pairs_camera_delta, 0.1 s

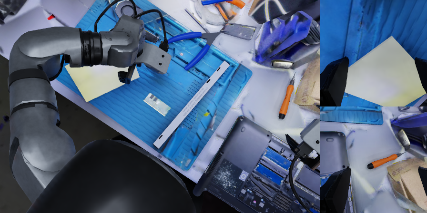R 300 36 625, -27 -51 82, 63 -74 -26, 79. L -72 -100 751, -7 25 97, -31 92 -26, 78. Camera 752, 0 -16 -99

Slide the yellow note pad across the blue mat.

R: position x=+4 y=+3 z=-1 rotation rx=-0.1 ry=-0.1 rz=+0.9 grip=+1 | L: position x=-3 y=-15 z=+6 rotation rx=+3.6 ry=+0.0 rz=-0.5 grip=+1
